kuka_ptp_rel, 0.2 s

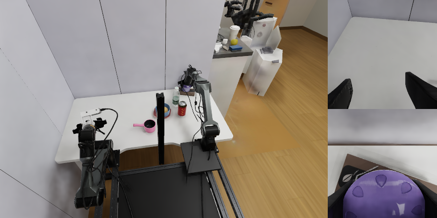R joints -1 142 -123 0 52 0, 582 -319 67, 38 0 -93, -1 -100 0, 70. L joints -3 0 -29 16 67 -16, 102 355 258, 83 19 -53, 24 -97 2, 73. Camera -554 60 963, 70 -11 -70, -16 -99 0

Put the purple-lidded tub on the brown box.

R: PTP_REL {A1 -0.10, A2 -0.12, A3 0.45, A4 0.03, A5 -0.31, A6 -0.09}
R: GRIP(30.1)
L: GRIP(73.2)
